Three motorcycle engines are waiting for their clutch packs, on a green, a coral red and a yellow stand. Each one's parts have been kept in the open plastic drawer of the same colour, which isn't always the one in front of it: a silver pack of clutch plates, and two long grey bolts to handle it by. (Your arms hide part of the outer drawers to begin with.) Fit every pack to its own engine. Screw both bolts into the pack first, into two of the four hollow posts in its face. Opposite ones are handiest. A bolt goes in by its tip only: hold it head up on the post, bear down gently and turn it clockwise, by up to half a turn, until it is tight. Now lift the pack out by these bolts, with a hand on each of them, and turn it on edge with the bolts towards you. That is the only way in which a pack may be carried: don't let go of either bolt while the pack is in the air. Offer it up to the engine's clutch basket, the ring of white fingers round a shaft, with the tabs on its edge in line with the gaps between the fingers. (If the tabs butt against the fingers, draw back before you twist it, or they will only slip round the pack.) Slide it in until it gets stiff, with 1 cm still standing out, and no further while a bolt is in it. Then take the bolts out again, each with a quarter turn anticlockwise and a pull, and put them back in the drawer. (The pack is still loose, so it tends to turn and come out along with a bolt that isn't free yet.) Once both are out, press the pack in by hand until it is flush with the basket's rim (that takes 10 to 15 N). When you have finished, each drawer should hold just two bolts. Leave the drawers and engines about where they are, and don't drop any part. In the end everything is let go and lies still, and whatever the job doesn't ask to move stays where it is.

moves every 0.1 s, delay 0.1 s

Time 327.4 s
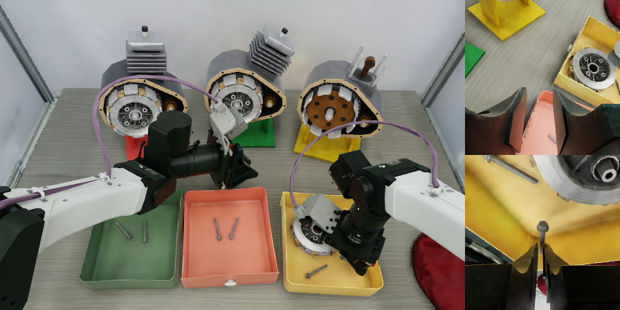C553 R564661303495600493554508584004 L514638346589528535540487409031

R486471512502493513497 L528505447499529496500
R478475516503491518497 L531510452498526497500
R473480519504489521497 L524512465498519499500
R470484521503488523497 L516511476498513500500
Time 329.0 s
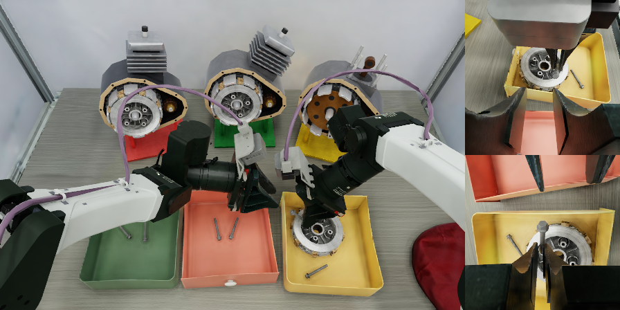C553 R538651323438578489507519598004 L523639330597523504508485401031

R488485512503496512497
R488484513504497512497
R488485513503497512497
R489486510502497511497
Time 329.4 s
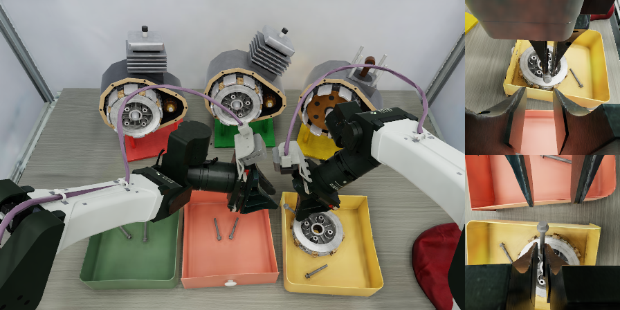C553 R535650326433573488502517598004 L523639330597523504508485401031

R489485511503497511497
R489485511503498511497
R492485507502499509497
R495486506501500507497
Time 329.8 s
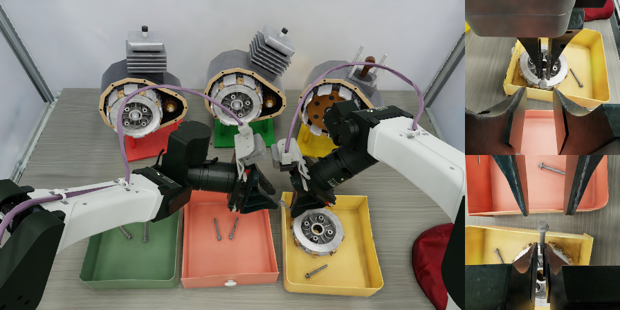C553 R533650328429569487497516599004 L523639330597523504508485401031

R496486506501500506497
R497486506501501505497
R498487505500501505497
R498487504500501504497
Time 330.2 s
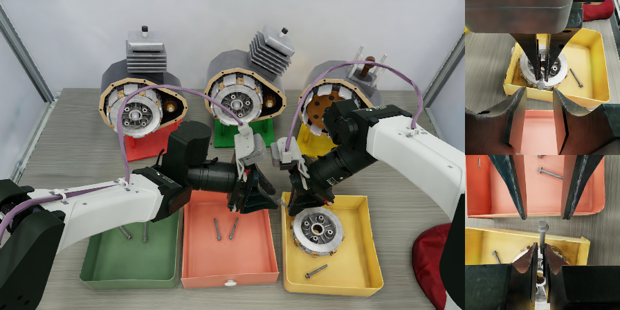C553 R532649328428568487496515599004 L523639330597523504508485401031

R499489503500501504497
R499493500
R500498498
R500499498
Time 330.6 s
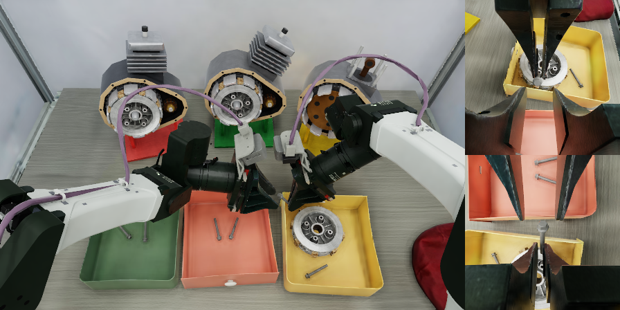C553 R532647329425565488496514599004 L523639330597523504508485401031

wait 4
L504502501
L507502501
L509503502
L512503502500501500500
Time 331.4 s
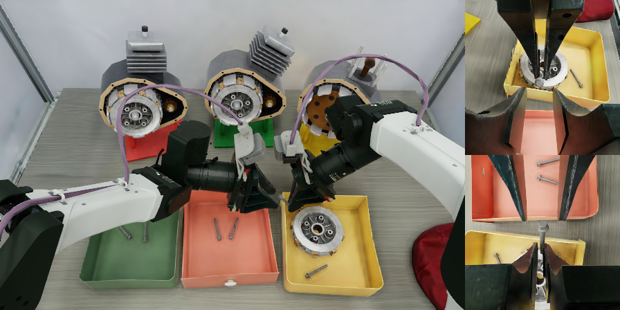C553 R531646329425565487496515599004 L523639330597523505508485401031

L515503502
L517504503
L515507504
L512510503
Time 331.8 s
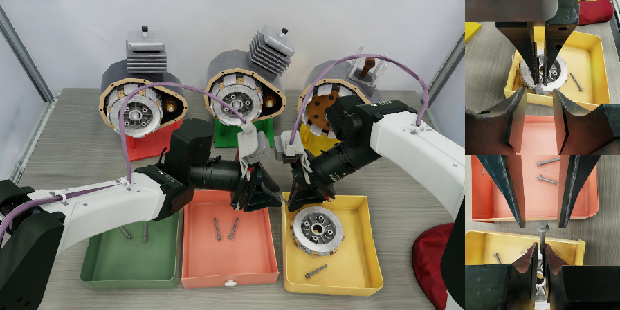C553 R531646329425565487496515599004 L526638330597522504507487401031

L509509503
L508507503
L508507503
L508507503
